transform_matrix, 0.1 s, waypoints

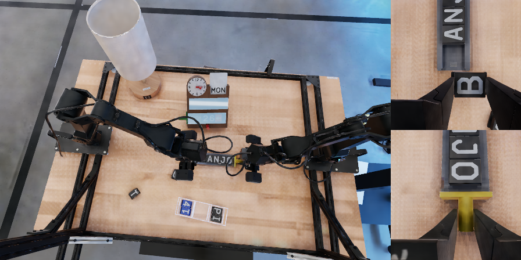R -44 -145 17, 0 50 -86, 100 -1 0, 14. L -62 48 65, 0 -36 -93, -100 1 0, 31. Camera -241 29 905, 34 2 -94, 7 -100 0
right matrix: 0.007 1.000 0.005 -0.044 0.863 -0.008 0.505 -0.145 0.505 0.001 -0.863 0.017; gripper: 0.014
left matrix: -0.015 -1.000 -0.004 -0.062 -0.935 0.015 -0.355 0.048 0.355 -0.002 -0.935 0.065; gripper: 0.031

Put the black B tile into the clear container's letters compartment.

right matrix: -0.001 1.000 0.006 -0.045 0.866 -0.003 0.500 -0.146 0.500 0.006 -0.866 0.017; gripper: 0.000
left matrix: -0.029 -1.000 -0.008 -0.067 -0.938 0.030 -0.344 0.046 0.344 -0.002 -0.939 0.072; gripper: 0.000
